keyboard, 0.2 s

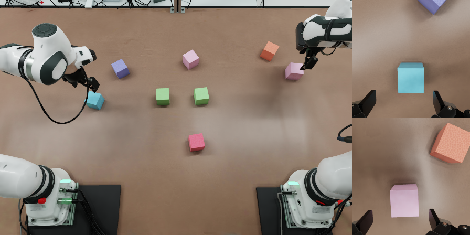R 582 907 633, 0 100 -1, 17 1 99, 89. L -399 890 483, -1 100 -2, 96 0 -28, 89. Camera 1022, 0 93 36, 100 0 0

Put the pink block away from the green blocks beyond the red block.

L> f4 e1
